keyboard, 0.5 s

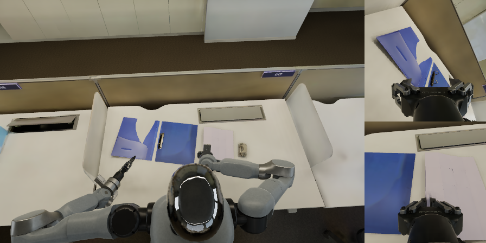R 139 1297 561, 5 82 57, 100 0 -9, 9. L -312 1231 484, 34 39 86, 56 -82 15, 101. Camera 1344, 0 85 52, 100 0 0

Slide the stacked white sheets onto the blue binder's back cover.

R> a68 r3 w14 e1 j3 x9
